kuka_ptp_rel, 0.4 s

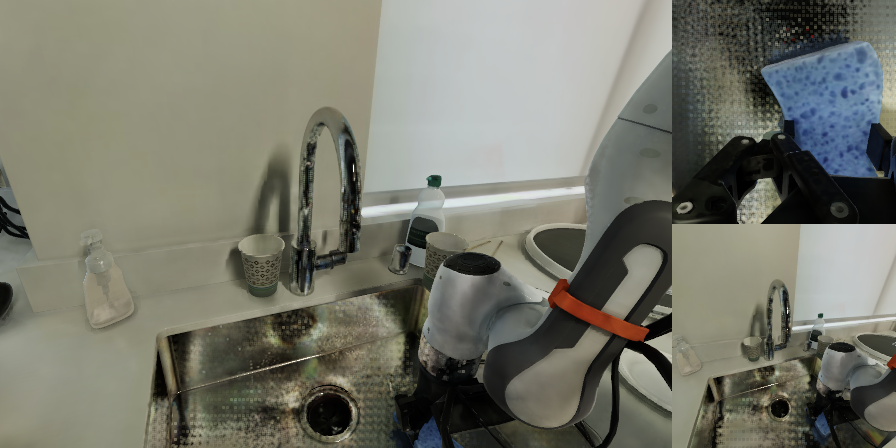R joints 23 30 6 -137 -14 167 50, 407 251 -137, -1 1 -100, 17 99 0, 52. Camera 140 570 416, 83 -37 -41, -38 -92 6

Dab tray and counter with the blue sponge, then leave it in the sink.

PTP_REL {A1 0.40, A2 1.09, A3 -0.42, A4 0.47, A5 -0.02, A6 0.66, A7 0.05}
GRIP(11.6)
